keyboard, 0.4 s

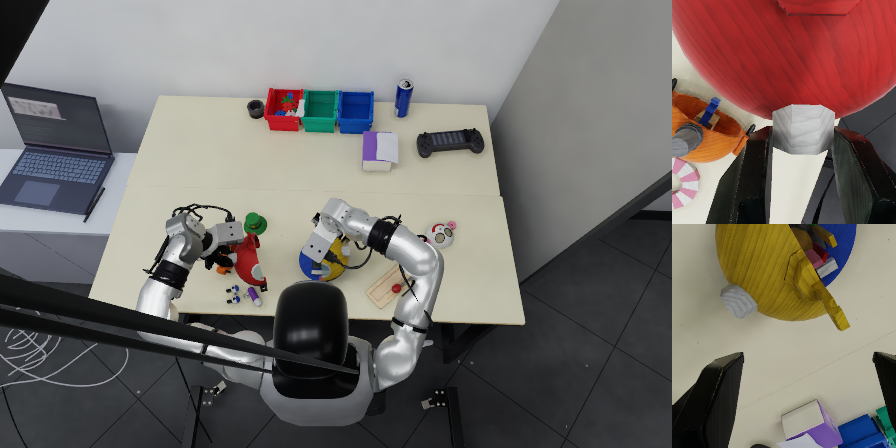R -28 850 424, -8 97 22, -84 -19 51, 64. L -278 882 372, 32 95 0, 26 -9 -96, 28. Camera 1058, -2 88 47, 100 2 0

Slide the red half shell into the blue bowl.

R> d3 r1 w4 k4 e6 j4 L> d40 f12 w19 i1 e6 j2 x28
